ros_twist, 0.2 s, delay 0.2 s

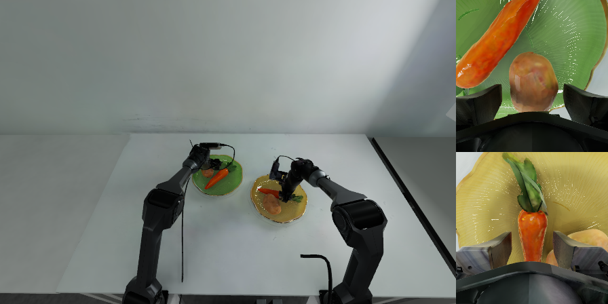R 394 -188 52, 14 8 -99, -93 35 -11, 51. L 536 155 53, 42 -2 -91, 1 100 -2, 77. Camera -89 42 851, 67 1 -74, 1 -100 -1

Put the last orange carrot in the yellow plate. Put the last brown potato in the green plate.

right_twist: {linear: {x: -0.060, y: -0.009, z: 0.183}, angular: {x: 0.09, y: -0.32, z: 0.02}}
right_gripper: {position: 0.052}
left_twist: {linear: {x: -0.066, y: 0.013, z: 0.181}, angular: {x: 0.00, y: 0.00, z: 0.00}}
left_gripper: {position: 0.079}
